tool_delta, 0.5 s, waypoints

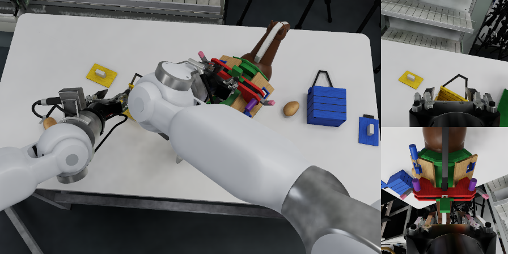R 85 738 402, 45 70 56, -78 1 62, 39. L -184 856 418, 16 66 73, 98 -20 -4, 61. Camera 1081, 0 94 35, 100 0 0

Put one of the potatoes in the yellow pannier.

R501499500500500500501 L417319533539481475501
